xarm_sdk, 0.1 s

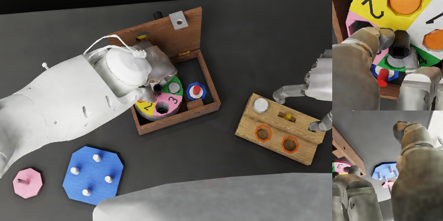R 363 -235 210, -11 13 -99, -77 -64 0, 61, tips -55 -63 199, -54 -134 198, -22 -77 97, -3 -81 91, 17 -86 82. L 480 27 72, -11 7 -99, 84 -53 -13, 18, tips -41 88 192, -40 114 193, -17 81 98, 1 83 91, 21 85 83. Camera 196 38 899, 27 -3 -96, -10 -99 0
right.set_servo_cartesian([363.3, -234.8, 210.4, -179.9, 9.6, -50.0])
right.set_gripper_position(536)
right.move_thumb(-54.6, -62.8, 199.3)
right.move_index(-53.6, -134.4, 198.4)
right.move_middle(-22.0, -77.0, 96.6)
right.move_ring(-2.7, -80.8, 91.5)
right.move_little(17.0, -86.2, 82.5)
left.set_servo_cartesian([480.2, 27.4, 72.0, -172.2, 0.0, 57.9])
left.set_gripper_position(159)
left.move_thumb(-40.6, 87.9, 192.0)
left.move_index(-40.0, 114.1, 192.8)
left.move_middle(-17.5, 80.6, 98.2)
left.move_ring(1.0, 82.6, 91.3)
left.move_little(21.3, 84.9, 83.4)

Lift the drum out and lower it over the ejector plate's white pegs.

right.set_servo_cartesian([363.4, -234.8, 210.4, -179.9, 9.6, -50.0])
right.set_gripper_position(528)
right.move_thumb(-54.7, -62.8, 199.3)
right.move_index(-53.7, -134.6, 198.4)
left.set_servo_cartesian([480.1, 27.3, 72.0, -172.3, 0.0, 57.8])
left.set_gripper_position(0)
left.move_middle(-17.5, 80.6, 98.1)
